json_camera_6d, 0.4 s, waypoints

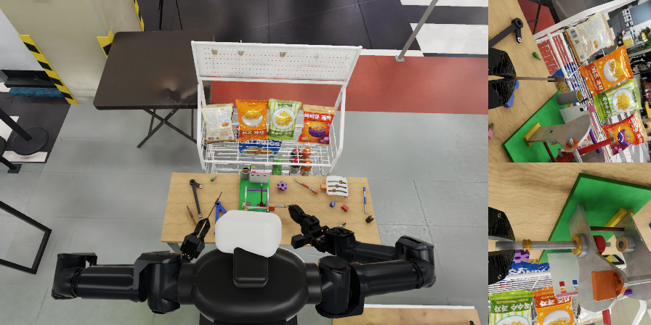R 216 211 1351, -47 -45 76, 3 -87 -50, 11. L -161 248 1238, 29 -56 77, 88 48 2, 4. Camera 1347, 1 -50 -86
{"right": {"position": [0.216, 0.211, 1.351], "rotation": [-0.882, 0.211, -0.422, 0.032, -0.865, -0.500], "gripper": 0.011}, "left": {"position": [-0.161, 0.248, 1.238], "rotation": [0.379, -0.676, -0.632, 0.879, 0.477, 0.016], "gripper": 0.004}}

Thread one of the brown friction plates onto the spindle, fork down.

{"right": {"position": [0.216, 0.211, 1.351], "rotation": [-0.881, 0.211, -0.424, 0.033, -0.865, -0.500], "gripper": 0.000}, "left": {"position": [-0.136, 0.164, 1.180], "rotation": [0.580, -0.468, -0.667, 0.711, 0.690, 0.135], "gripper": 0.000}}
